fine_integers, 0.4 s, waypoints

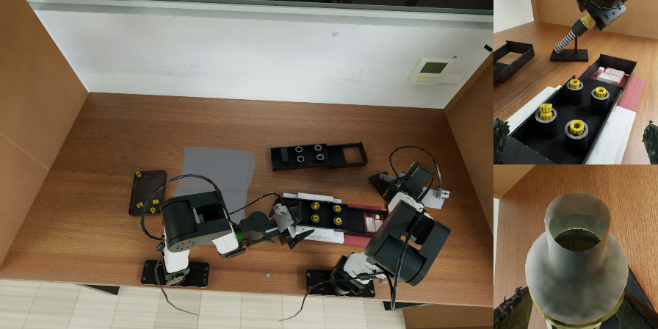R 297 -499 121, 51 -62 -60, -73 7 -68, 56. L 166 -129 126, 41 -90 -14, -91 -42 0, 93. Camera -145 38 925, 52 1 -85, 5 -100 2
29744,-49926,12051,-15942,22496,-13724,5554,16589,-12895,12640,16414,-10502,14263,9338

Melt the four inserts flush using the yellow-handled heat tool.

29987,-50713,11651,-16082,22312,-13854,1540,16587,-12890,12601,16503,-10506,14252,9395
